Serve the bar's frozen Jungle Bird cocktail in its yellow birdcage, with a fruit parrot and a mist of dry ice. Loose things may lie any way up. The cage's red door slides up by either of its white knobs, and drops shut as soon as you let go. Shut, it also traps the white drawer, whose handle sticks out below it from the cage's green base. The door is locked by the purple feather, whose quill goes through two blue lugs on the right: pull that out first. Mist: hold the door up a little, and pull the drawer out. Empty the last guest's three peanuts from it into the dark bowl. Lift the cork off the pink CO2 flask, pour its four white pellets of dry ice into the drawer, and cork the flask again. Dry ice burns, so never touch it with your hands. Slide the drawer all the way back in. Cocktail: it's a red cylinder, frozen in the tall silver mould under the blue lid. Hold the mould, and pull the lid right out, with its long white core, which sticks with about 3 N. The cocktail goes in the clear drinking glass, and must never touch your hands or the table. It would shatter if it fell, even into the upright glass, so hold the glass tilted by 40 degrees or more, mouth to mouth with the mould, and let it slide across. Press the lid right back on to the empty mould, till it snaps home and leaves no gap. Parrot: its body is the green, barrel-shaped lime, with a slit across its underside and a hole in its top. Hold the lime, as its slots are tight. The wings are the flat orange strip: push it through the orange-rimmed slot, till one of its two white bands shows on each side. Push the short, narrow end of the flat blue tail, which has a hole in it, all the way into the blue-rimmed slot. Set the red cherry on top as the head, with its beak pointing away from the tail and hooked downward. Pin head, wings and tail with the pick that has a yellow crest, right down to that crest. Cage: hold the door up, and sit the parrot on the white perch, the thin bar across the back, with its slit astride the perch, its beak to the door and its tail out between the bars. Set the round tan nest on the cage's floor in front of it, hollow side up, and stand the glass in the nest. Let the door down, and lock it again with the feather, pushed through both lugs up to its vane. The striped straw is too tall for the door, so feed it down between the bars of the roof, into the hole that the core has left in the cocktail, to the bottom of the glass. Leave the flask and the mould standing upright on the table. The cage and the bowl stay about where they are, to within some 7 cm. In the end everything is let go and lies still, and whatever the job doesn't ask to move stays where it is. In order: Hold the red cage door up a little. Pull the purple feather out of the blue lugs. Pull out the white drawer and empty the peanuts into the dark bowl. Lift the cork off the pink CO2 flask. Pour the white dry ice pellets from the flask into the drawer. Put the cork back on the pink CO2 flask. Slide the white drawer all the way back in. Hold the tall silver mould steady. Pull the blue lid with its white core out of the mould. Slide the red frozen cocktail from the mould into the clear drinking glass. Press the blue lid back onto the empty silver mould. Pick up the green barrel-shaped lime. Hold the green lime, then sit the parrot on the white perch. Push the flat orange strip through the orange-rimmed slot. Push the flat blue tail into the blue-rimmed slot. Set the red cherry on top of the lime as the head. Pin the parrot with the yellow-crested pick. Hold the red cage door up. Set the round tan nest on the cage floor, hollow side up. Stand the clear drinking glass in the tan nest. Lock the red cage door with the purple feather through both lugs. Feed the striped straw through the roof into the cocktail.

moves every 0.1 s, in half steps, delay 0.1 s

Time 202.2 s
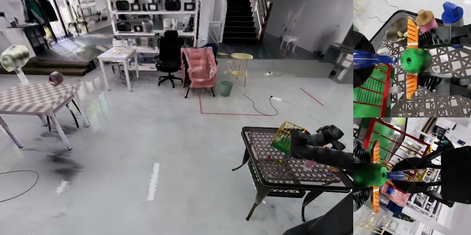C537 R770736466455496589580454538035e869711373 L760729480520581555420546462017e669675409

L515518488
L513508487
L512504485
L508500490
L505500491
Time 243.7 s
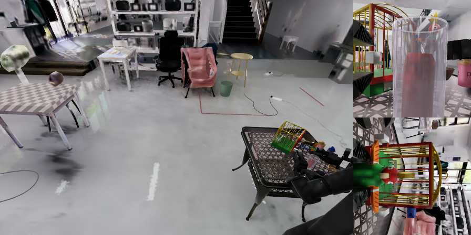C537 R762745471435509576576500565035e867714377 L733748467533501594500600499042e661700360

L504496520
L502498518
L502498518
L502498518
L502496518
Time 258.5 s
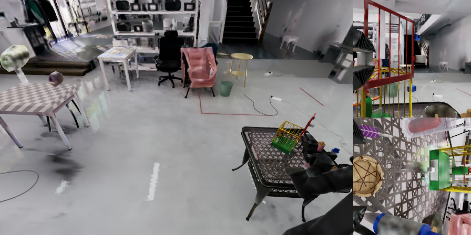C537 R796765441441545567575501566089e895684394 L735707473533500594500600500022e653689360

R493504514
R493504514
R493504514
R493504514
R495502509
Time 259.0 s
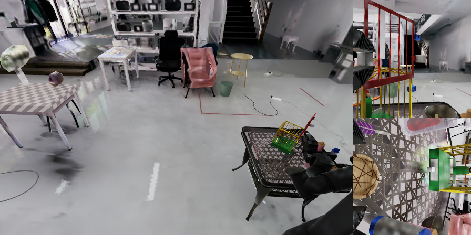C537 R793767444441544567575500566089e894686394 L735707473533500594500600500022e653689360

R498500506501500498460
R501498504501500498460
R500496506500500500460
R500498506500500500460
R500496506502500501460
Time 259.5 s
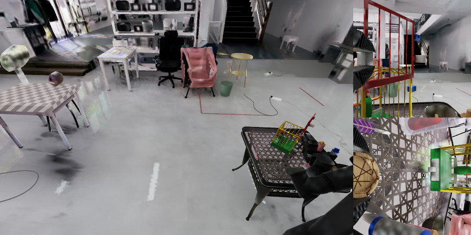C537 R793767444441545567575500566068e894687394 L735707473533500594500600500022e653689360

R501496504502500501460
R501498504
hold
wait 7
R498478499
R498456499
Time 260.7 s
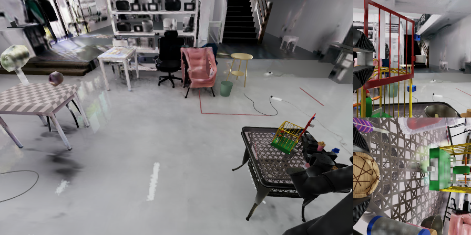C537 R793766445441545567575500566068e894687395 L735707473533500594500600500022e653689360

R480456516
R459466532
R448472547
R445478549
R445482549
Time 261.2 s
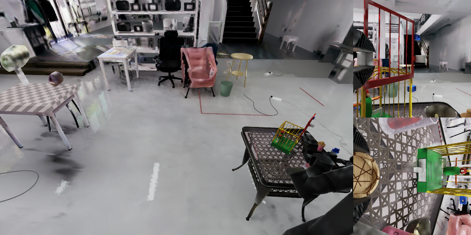C537 R786759452441545567575500566068e893687398 L735707473533500594500600500022e653689360

R445482549
R444482551
R447484549
R447484549e460548505
R447486549e456548506
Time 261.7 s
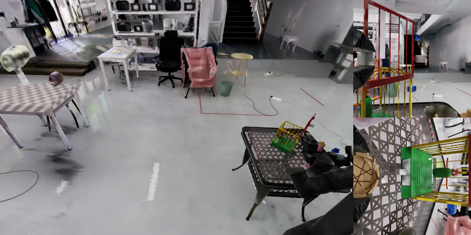C537 R772755464441545567575500566068e885698401 L735707473533500594500600500022e653689360

R452486547
R471490530
R475492523
R473496522
R474492521
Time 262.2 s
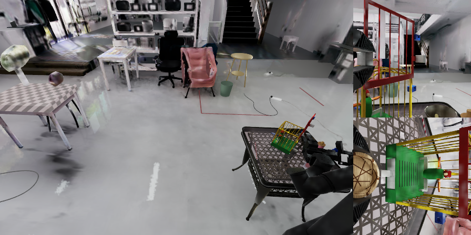C537 R762753473441545567575500566068e877706403 L735707473533500594500600500022e653689360

R480496516
R483498513
R487498508
R488500504
R490500505
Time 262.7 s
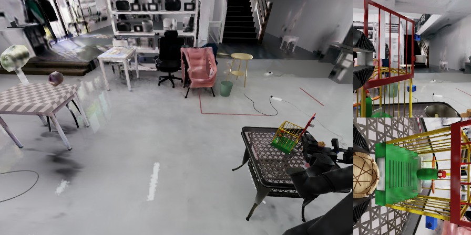C537 R758752477441544568575499566068e873709406 L735707473533500594500600500022e653689360

R490500505
R489500507
R490500505
R494500500
R497502497
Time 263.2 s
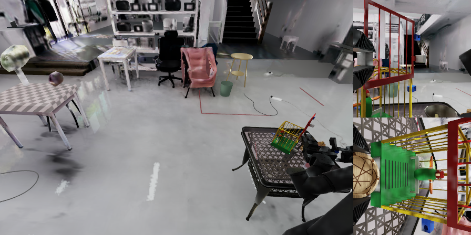C537 R756751480441544568575499566068e869711408 L735707473533500594500600500022e653689360

R498502495
R497502497
R497502497
R499502497
R499502496
R499502496
R499502496
R499502496
R499502496
R499502497
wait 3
R483510519
R465518539
R460512550
R462508548
R463504546
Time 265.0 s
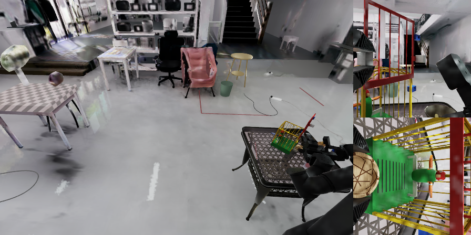C537 R750754486441545567575500566068e863714411 L735707473533500594500600500022e653689360

R463502545
R478500526
R481500523
R479502524
R478498528
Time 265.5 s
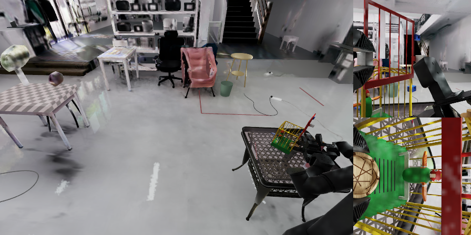C537 R743756494441545567575500566068e855716415 L735707473533500594500600500022e653689360

R488500517
R489502513e484506499
R487502513e482506498
R491500514
R493502514
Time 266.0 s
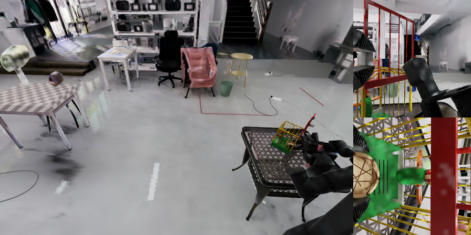C537 R739756498441545567575500566068e850717417 L735707473533500594500600500022e653689360

R493498514
R495502509
R498508506
R499508502
R498504499
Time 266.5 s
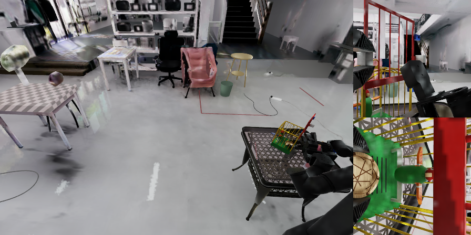C537 R738757500441545567575500566068e848717418 L735707473533500594500600500022e653689360

hold
hold
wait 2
R500502500500500500514
R500502500500500500511
R500502500500500500509
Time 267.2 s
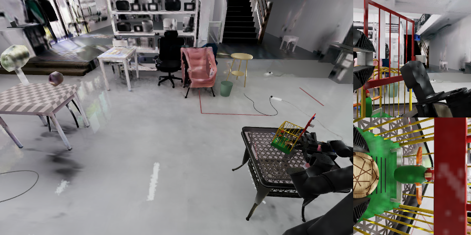C537 R738758500441544568575500566071e848717418 L735707473533500594500600500022e653689360

hold
hold
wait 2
R508496490
R515492480
R522492478
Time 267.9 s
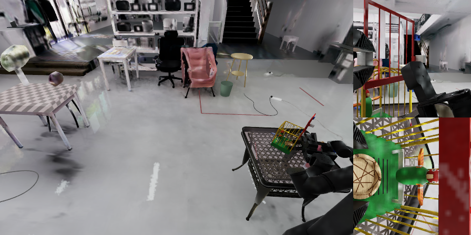C537 R739758498441544567575500566078e849717417 L735707473533500594500600500022e653689360

R522490480
R533486467
R544480454
R536484462
R526460467500496500500
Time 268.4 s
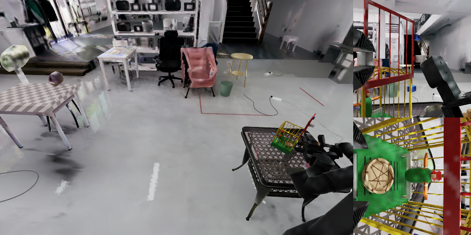C537 R747754489441544567575500566078e859715412 L735707473533500594500600500022e653689360

R526436467502494501500
R519408475503490503500e540478495
R510400478503486503500e531480502
R511408468505488504500
R515432450505486504500
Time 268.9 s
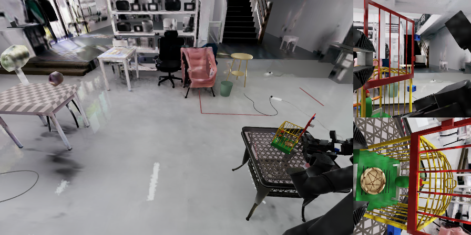C537 R751734481434542562568500573078e870709410 L735707473533500594500600500022e653689360

R518466436503486503500
R519486433503488503500
R518498430501490503500
R519502428499490502500
R519502426500488500500
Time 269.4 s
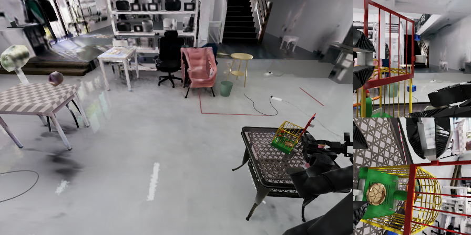C537 R756729464426539556560500580078e882701405 L735707473533500594500600500022e653689360

R519502426500488500500e539464467
R517510427501488503500e535466466
R518518430501488503500
R516522442498490499500
R512542460498492499500
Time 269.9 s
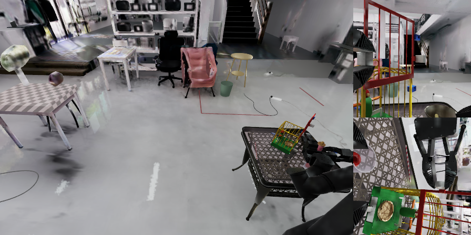C537 R759731448421537549552500585078e890693399 L735707473533500594500600500022e653689360

R508556471501490503500
R511562474500492500500
R507552486500494500500
R503544491
R503536497500496500500
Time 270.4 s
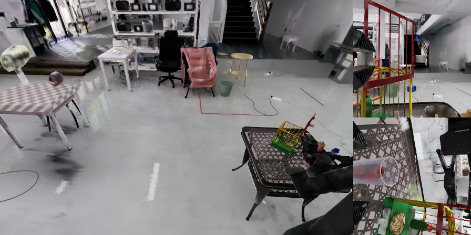C537 R761744442417535543546500589078e890692396 L735707473533500594500600500022e653689360

R501528496
R502522501
R501516498500498500500
R500512500
R499510502
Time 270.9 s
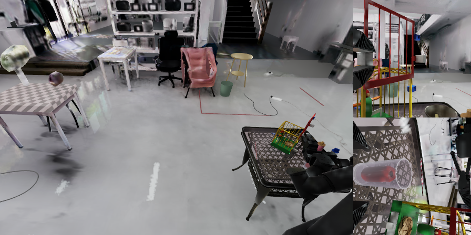C537 R762750440416535541543500590078e889694395 L735707473533500594500600500022e653689360

R500510500502498501500
R500510500
R501510503e495506490
R499504502
hold
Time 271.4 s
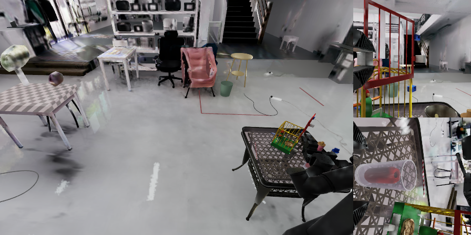C537 R761752440415535540542500591078e888696393 L735707473533500594500600500022e653689360

hold
hold
R479508512
R460514518501500503500
R462508519
R471510515
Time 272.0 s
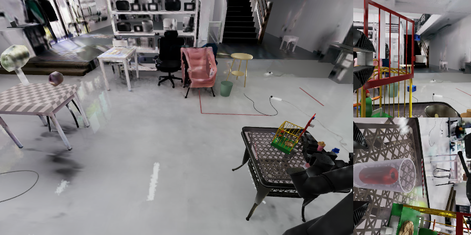C537 R757754442415534540543500590078e884700392 L735707473533500594500600500022e653689360

R472508514
R475506510
R482506509
R489504507
R490502505
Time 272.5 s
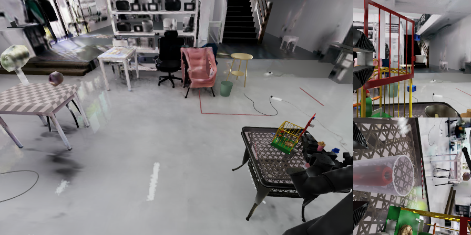C537 R751756445415534540543500590078e879706393 L735707473533500594500600500022e653689360

R488502504
R487504506
R489504507
R489502507
R492502504
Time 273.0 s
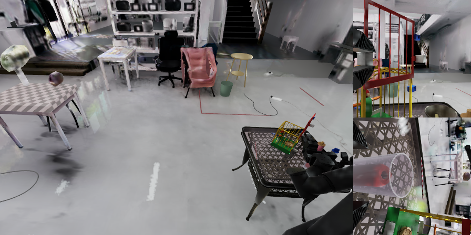C537 R748757446415534540543500590078e877708393 L735707473533500594500600500022e653689360

R496500501500498500460
R498500499500498500460
R499498502500500500460
R499498502500500500460
R499500502500500500460
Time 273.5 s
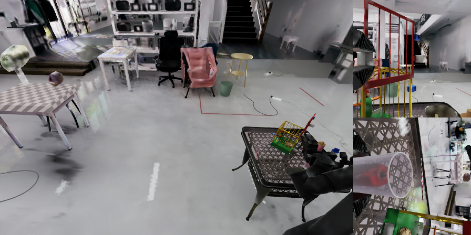C537 R748757446415534540542500591055e876708393 L735707473533500594500600500022e653689360

R499500502500500500460
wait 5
R500480500
R500460500
R505448521501508503490
R508452537501514503490
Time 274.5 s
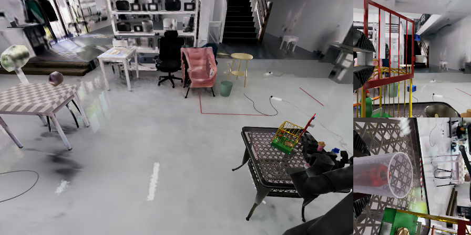C537 R748754447415535540543500590055e877707394 L735707473533500594500600500022e653689360

R515464554502520501490
R518470565502524501490
R513478553502520501490
R513476555501520503490
R515476560501520503490e479518486
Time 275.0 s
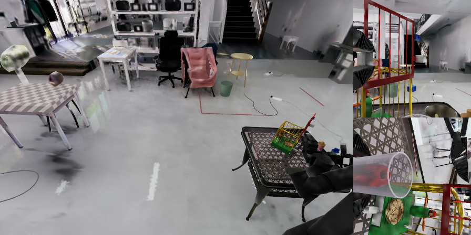C537 R752748460424535555559500581055e876708394 L735707473533500594500600500022e653689360

R514474558502520501490e477518486
R509484530502512501490
R504484525501508503490
R507486530501510503490
R508484532502510501490
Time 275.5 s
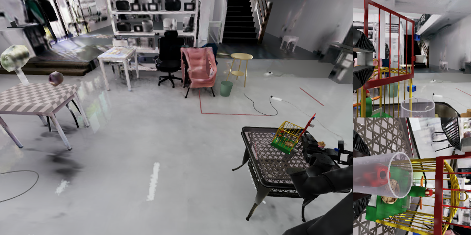C537 R755745470432535564568500573055e872711392 L735707473533500594500600500022e653689360

R506488525502508501490
R503484522502508501490
R504488518502506501490
R503486516501504503490
R503488516501506503490
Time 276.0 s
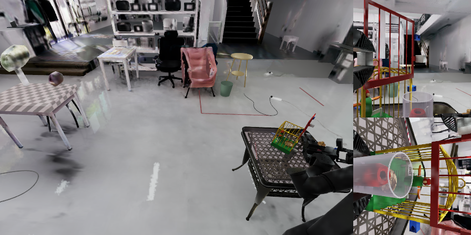C537 R756744475436536568573500569055e870713392 L735707473533500594500600500022e653689360

R503488516502506501490
R503488516
R502488511
R500490506e496504494
R499492504
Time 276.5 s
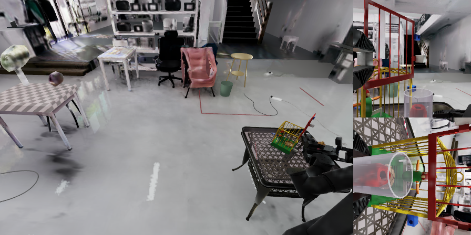C537 R757743477438536570575500567055e869714393 L735707473533500594500600500022e653689360

R501492503
R501492503
R499494502
R499494502
R500494500
R500494500
R499494502
R499494502
R499494502
R499494502
R488496515
R477498530
R472498539
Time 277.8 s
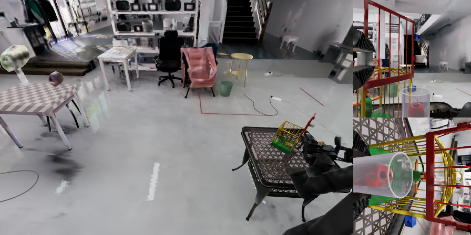C537 R755743479438536570575500566055e866715393 L735707473533500594500600500022e653689360

R470498538502502501490
R471498536
R469498534
R471496536
R469496536
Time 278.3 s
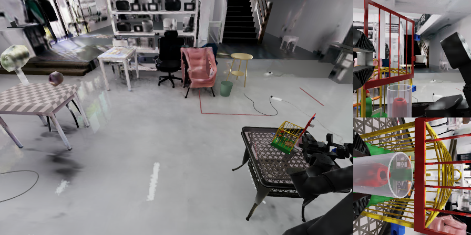C537 R748743488439535571575500566055e857719400 L735707473533500594500600500022e653689360

R471496536
R471496536
R481496523
R483498519
R482500521
